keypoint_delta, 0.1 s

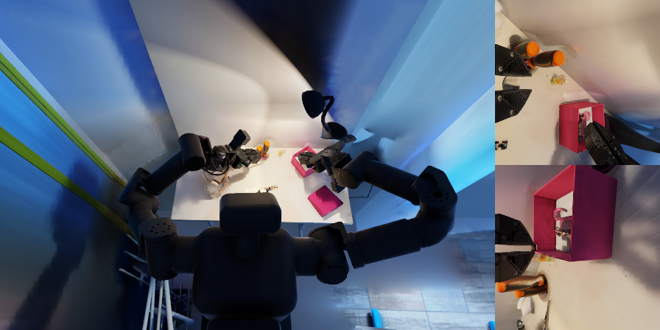R 232 1068 609, -42 71 56, -80 -1 -60, 7. L 39 1048 604, 64 65 41, 53 0 -85, 16. Camera 1173, 0 88 47, 100 0 0

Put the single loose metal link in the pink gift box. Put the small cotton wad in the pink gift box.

R517516525498499499507499506 L545486493492499512509499486
